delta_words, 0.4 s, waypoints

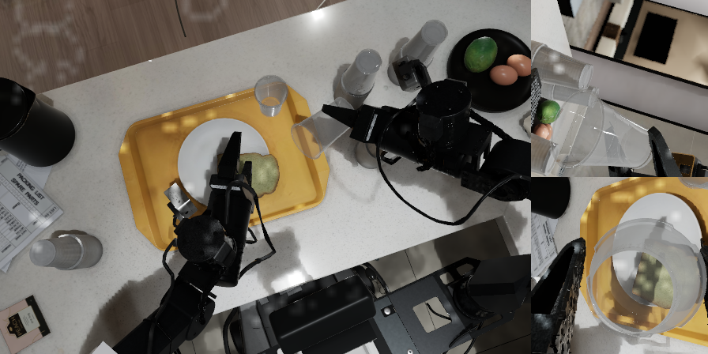R 116 590 202, -70 53 48, 66 73 16, 55. L -34 599 141, 16 26 95, -13 -95 28, 90. Camera 865, 0 99 17, 100 0 0

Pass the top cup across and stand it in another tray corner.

R left 34 down 8 near 7 tipnear 11 cw 2 tipleft 14 close 2 L right 0 open 1
